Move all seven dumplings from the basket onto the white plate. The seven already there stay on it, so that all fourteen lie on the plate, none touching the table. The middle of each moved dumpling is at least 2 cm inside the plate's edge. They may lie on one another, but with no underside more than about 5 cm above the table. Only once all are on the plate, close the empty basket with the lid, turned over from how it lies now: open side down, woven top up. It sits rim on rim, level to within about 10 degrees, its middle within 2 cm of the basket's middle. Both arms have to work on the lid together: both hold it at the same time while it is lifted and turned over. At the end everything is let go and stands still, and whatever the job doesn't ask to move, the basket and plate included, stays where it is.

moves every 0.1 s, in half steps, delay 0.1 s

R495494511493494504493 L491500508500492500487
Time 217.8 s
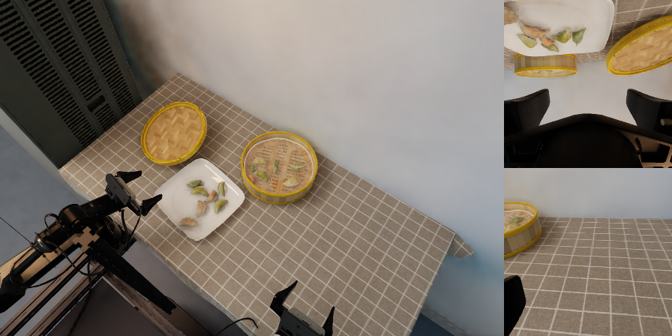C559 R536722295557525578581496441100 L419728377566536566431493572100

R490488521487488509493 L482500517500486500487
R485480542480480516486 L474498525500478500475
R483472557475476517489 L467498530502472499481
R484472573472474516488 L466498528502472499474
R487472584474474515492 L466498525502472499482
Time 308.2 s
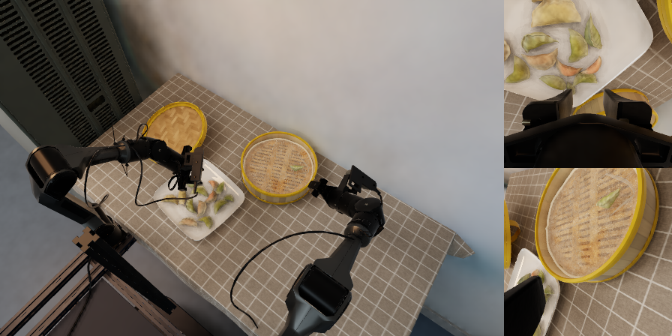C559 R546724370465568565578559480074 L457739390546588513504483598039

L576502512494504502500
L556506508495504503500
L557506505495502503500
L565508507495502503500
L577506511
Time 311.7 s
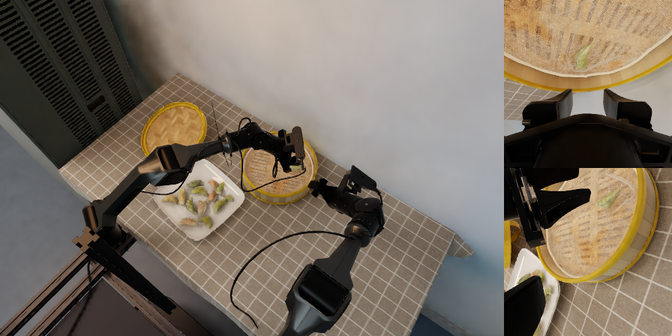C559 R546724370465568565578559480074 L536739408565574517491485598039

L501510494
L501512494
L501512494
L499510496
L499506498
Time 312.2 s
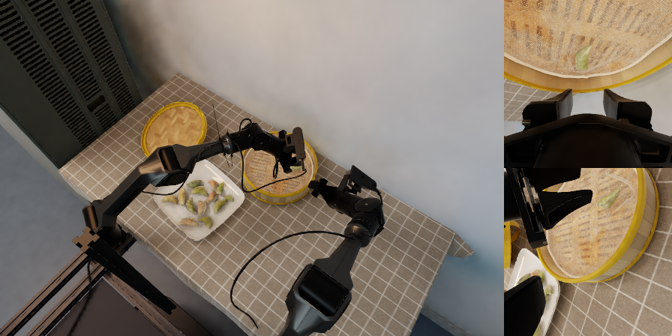C559 R546724370465568565578559480074 L537739408564575517491485598039

hold
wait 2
L504526502
L508548504498500501500
L508544504
L507544503499500503500
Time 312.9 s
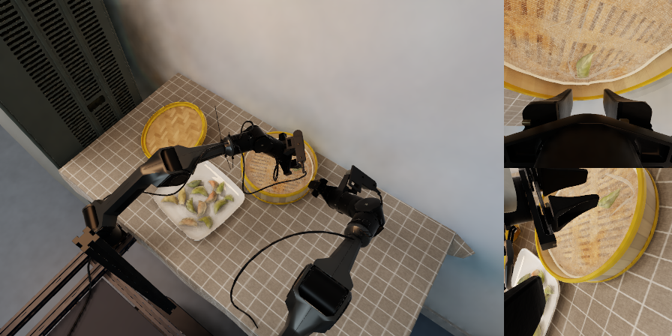C559 R546724370465568565578559480074 L536746408562577517491486599039

L508534502
L509526503499500498500
L509522503
L508518502
L507514503501502497500
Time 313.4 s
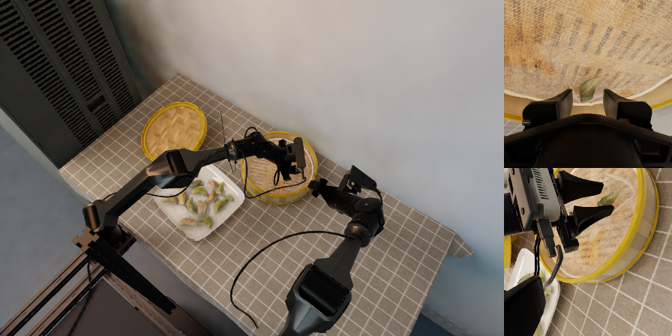C559 R546724370465568565578559480074 L536753408560579516491486599039

L508510502
L507512503499500498500
L507512503
L507512503
L504512502
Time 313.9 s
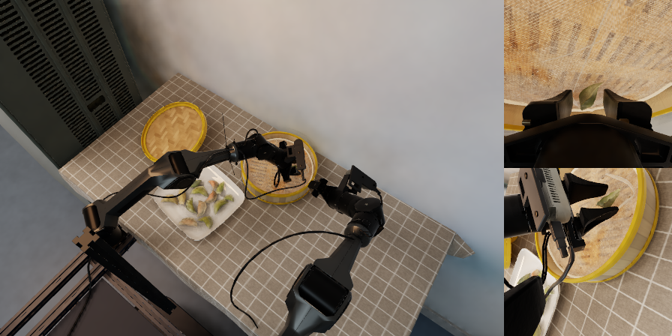C559 R546724370465568565578559480074 L537756408560579516492486599039

L503512501
L503510501497500499495
L502510499497500499495
L500512500498500501492
L499512498498500501492
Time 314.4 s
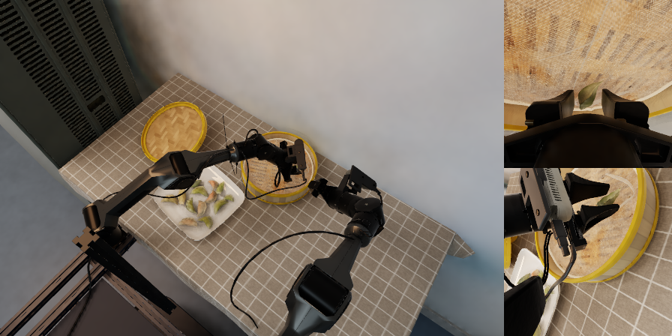C559 R546724370465568565578559480074 L538756408560578516492486599034

L499510498498500501492
L498508501498500501492
L498508501498500501492
L498508501501500502492
L497506499501500502492
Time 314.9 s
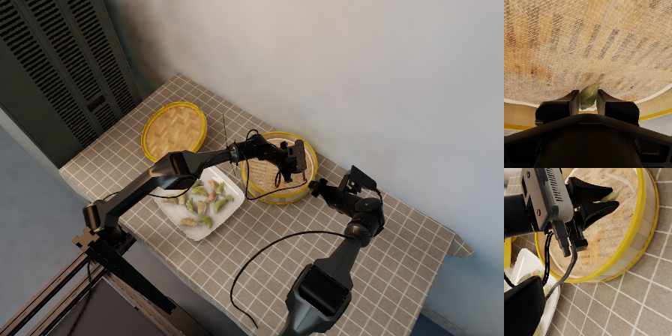C559 R546724370465568565578559480074 L538756408561578515492487599021

L497506499500500500492
L497506502500500500495
L498506501499500503506
L497506499
L497504499
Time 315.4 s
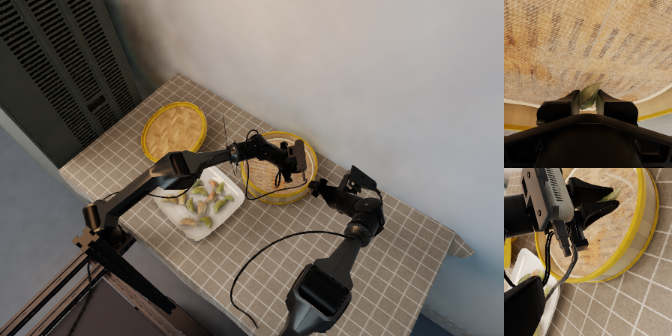C559 R546724370465568565578559480074 L538756408561578516492487599019

L497504499
L497504499
L497504499
L497504499
L497504499
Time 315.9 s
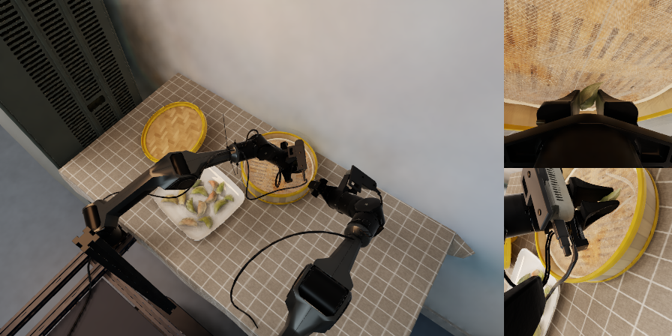C559 R546724370465568565578559480074 L538756408561578515492487599019

L497504499
L499504498
hold
L493474500501500497500
L487446499
L461420492502498499500
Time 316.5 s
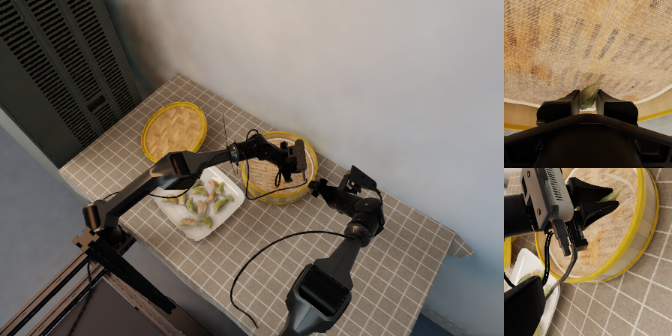C559 R546724370465568565578559480074 L537756407559579515492487599019

L439392488501494497500
L431390486501492494500
L436394488502492492500
L439408488502492489500
L438426486502490489500
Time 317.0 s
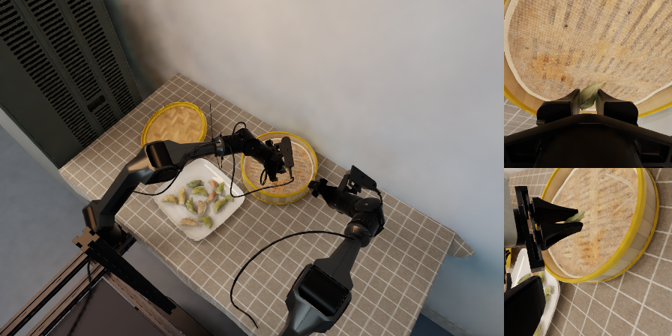C559 R546724370465568565578559480074 L520746402552585513490491599019

L437434482502490489500
L439438481502490489500
L439442481502490489500
L439446481501490487500
L437450482501490487500
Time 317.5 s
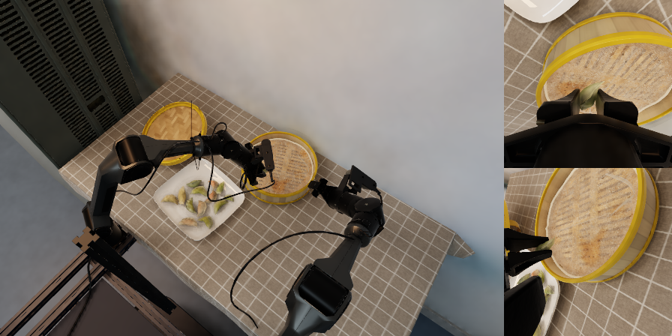C559 R546724370465568565578559480074 L504744396548587513486493599019

L439452481503490486500
L438456479503490486500
L438458479504490488500
L438462479503488486500
L441464480504488485500
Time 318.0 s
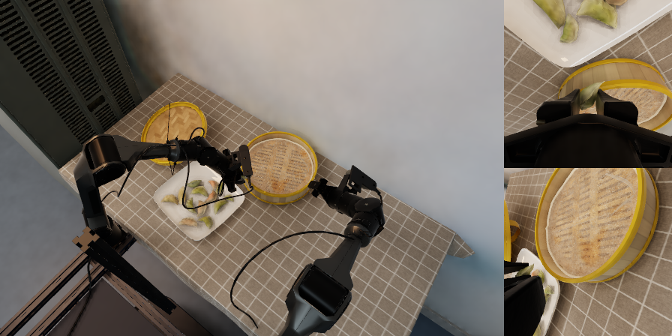C559 R546724370465568565578559480074 L485743388544589513482495598019

L439468481504490485500
L441472480504490485500
L441474480505490487500
L441476480507490486500
L442480481507490486500
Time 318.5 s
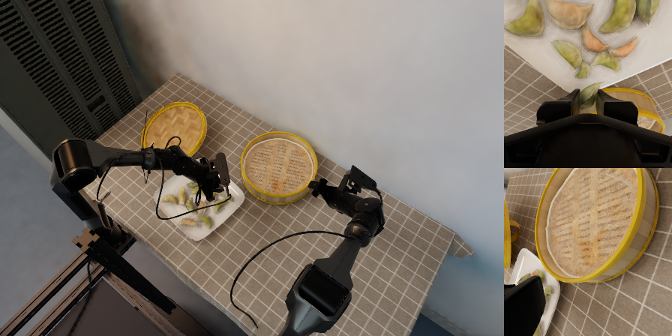C559 R546724370465568565578559480074 L470744382543589514477496597019

L440482483507490486500
L440486483507490486500
L467480494507492486500
L468486492507492486500
L462490490507492486500
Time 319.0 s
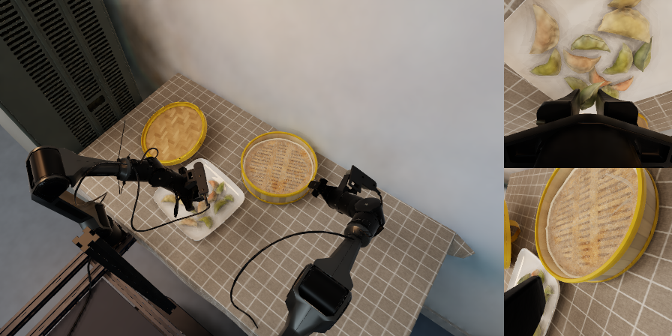C559 R546724370465568565578559480074 L454746375542590515473496596019

L448498484505490487500
L448510484503492493500
L458518487501492497500
L469518494501492497500
L482510498502492496500
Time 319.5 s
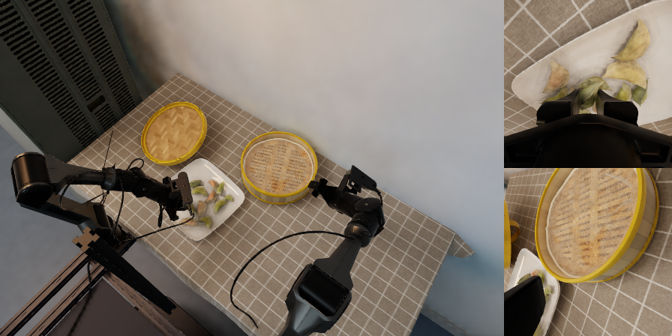C559 R546724370465568565578559480074 L441753370537592514470497595019

L496508505502494496500
L507508510502496499500
L511510512502498499500
L512510511502498499500
L516504513503498498500
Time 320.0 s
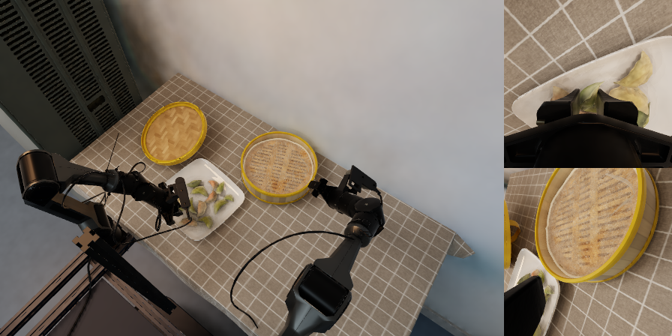C559 R546724370465568565578559480074 L437758368530595511468499595019

L519502514503498498500
L520500515504498495500
L522500514504498495500
L523496516506500494500
L524490518506498491500
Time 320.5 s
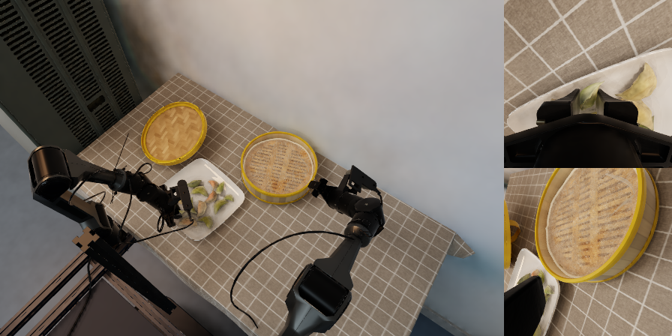C559 R546724370465568565578559480074 L435762368525597508468500595019

L526486517508498490500
L526486517508498490514
L526484517507498488511
L526484517507500488505
L522486514506502491500
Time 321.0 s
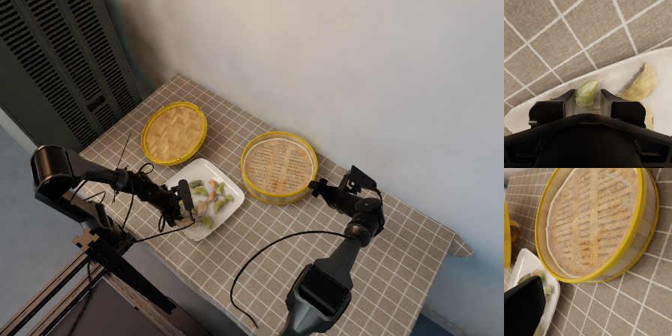C559 R546724370465568565578559480074 L437762368525596509467499595030

L514490510504500492500
L508494504
L503496501
hold
hold
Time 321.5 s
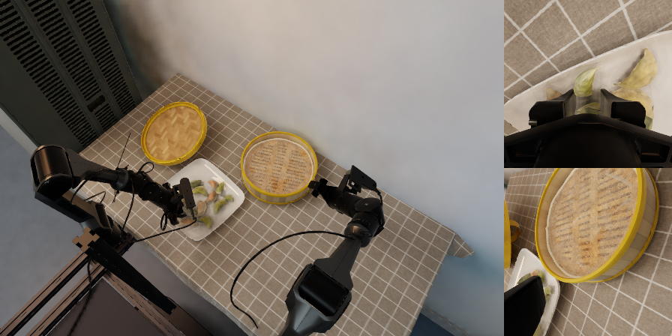C559 R546724370465568565578559480074 L439761370528595511468499595030

hold
hold
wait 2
R478502517499502503500 L500482500504500492500
R455506533496506505500 L504460502509500484500
R434510545496508508488 L504446502513500477500
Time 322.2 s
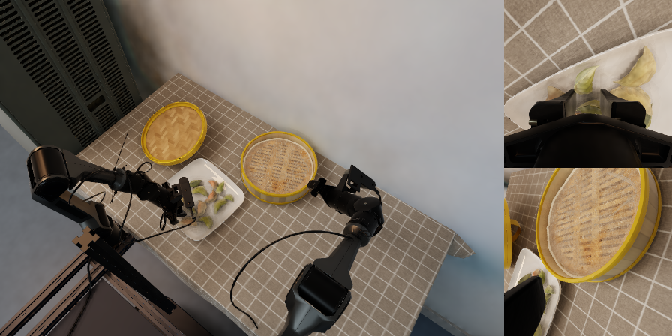C559 R543724372465568564578560479074 L439758370533593513467498594030

R429510548495512511488 L502442503514500474500
R429510548495514511494 L498444501515500476500
R453506534496512508500 L499462503510502483500
R453506534497512507500 L500472517505492489489
R446508539498512508500 L497478531503486493489
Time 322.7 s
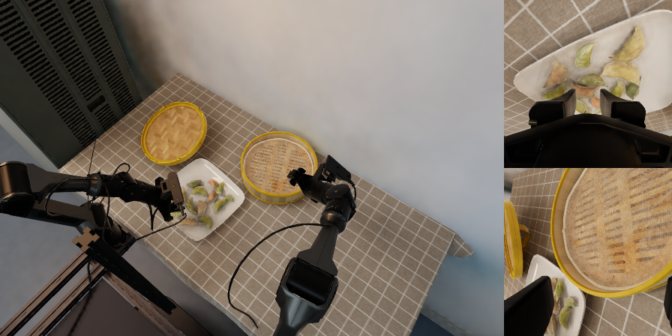C559 R529726380465568564573563473064 L440748371547586521466495594025

R438510544498514508500 L497476538500478493495
R454508531499510506500 L502480528499484496500
R451506531499512506500 L501486533496480498489
R446504534502514506500 L497492543494478502489
R437506542502516506500 L494494552492474506494
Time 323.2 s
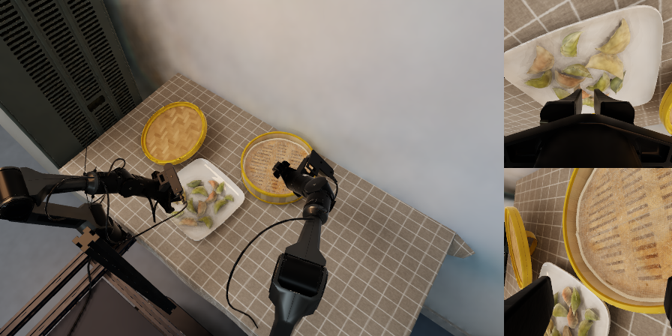C559 R518727387467568566569565468064 L439745378546584528452497588009

R451506531501510504500 L496500537492482506500
R451506531502512506500 L494502538492482506492
R446504534503512505500 L491502544492478506493
R439502541504516507500 L489502556490474507500
R450500534503512505500 L494502541492482506500
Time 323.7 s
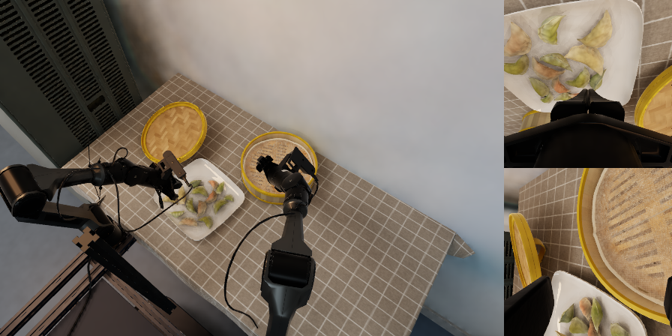C559 R506730393468567567564567463064 L438744386541586531439500579000

R450496534505512504500 L491502544493482507500
R444496535508512504500 L489502551493480507500
R436498541511514505500 L486500565490474507500
R451496531507510503500 L488502547492482506500
R449496532508510504500 L487502549492482506500
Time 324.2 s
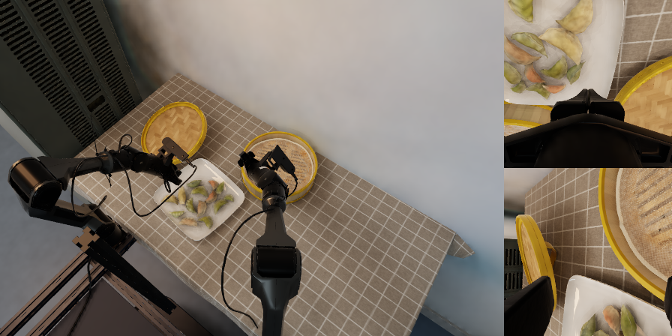C559 R490733399471564571558571460064 L435743399533588533426502567000

R441494535512512507500 L485502556492478506500
R433498540513514505500 L482500570490474507500
R450496529511512505500 L486502551492482506500
R447494529510512508500 L483502553492480506500
R441494530514512507500 L478504561492478506500
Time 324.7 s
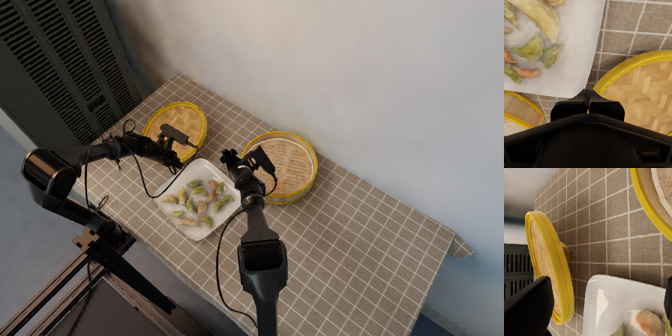C559 R478735403473561575552575459064 L433743409527590534417504555000

R431496537516514509500 L474502573489472505500
R447494529513510505500 L480504552492482506500
R445492525514510510500 L480504552491482504500
R439492527517510510500 L476504562491478504500
R427494532521512513500 L471504575491472504500
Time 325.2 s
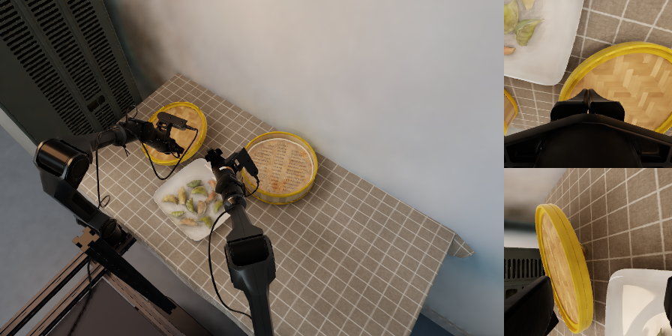C559 R466738408476554581545580460064 L429742422520592533409506540000

R445492522516508509500 L478504553492480503500
R441492520518508512500 L475506553492480503500
R435490522520508515500 L473506559491478504500
R426490526525512519500 L467504573491472504500
R443488519519508514500 L474504551492480503500
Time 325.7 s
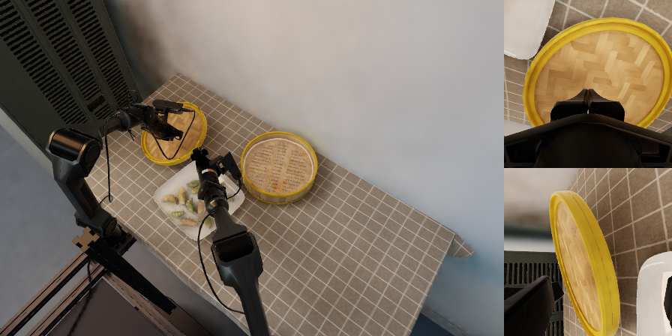C559 R452741412477544587535587466064 L424742436514594532403507523000

R438488513520506515500 L471506551494480502500
R430486511522506519500 L469508557491476501500
R426486511526508524500 L465508570491472501500
R445484508520504515500 L460506573493468500500
R470482506514502507500 L459506568494470499500
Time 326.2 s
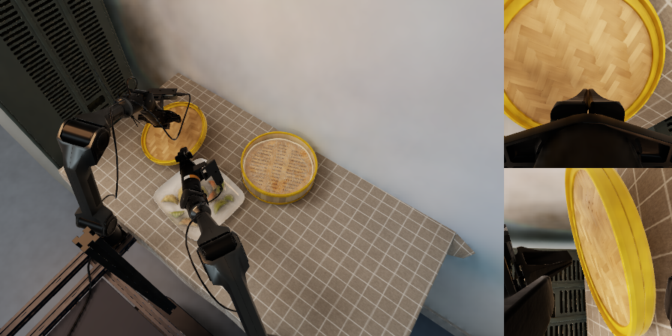C559 R438743413476532592523594474064 L419743449510595531401509505000

R490476507509502503500 L464506561494472499500
R505474511508502502500 L474506540494480499500
R504476509508502502500 L477508530496484501500
R504478509507502500500 L477508527496486501500
R503482508506502501500 L477508527496486501500
